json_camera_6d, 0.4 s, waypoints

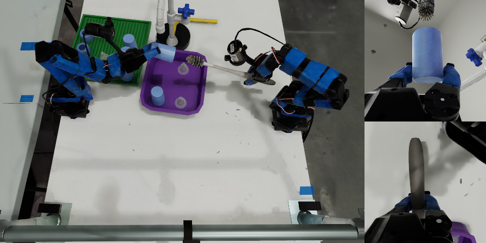R 200 -123 678, -21 16 96, -17 97 -20, 10. L -71 -193 591, 92 -34 -20, -7 -63 77, 38. Camera 672, 2 -33 -94
{"right": {"position": [0.200, -0.123, 0.678], "rotation": [0.963, 0.202, 0.179, -0.165, 0.966, -0.200], "gripper": 0.010}, "left": {"position": [-0.071, -0.193, 0.591], "rotation": [0.390, 0.697, 0.601, -0.068, -0.630, 0.774], "gripper": 0.038}}

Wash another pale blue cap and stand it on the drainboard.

{"right": {"position": [0.202, -0.122, 0.679], "rotation": [0.961, 0.207, 0.182, -0.170, 0.965, -0.200], "gripper": 0.000}, "left": {"position": [-0.073, -0.198, 0.598], "rotation": [0.367, 0.706, 0.606, -0.085, -0.623, 0.777], "gripper": 0.000}}
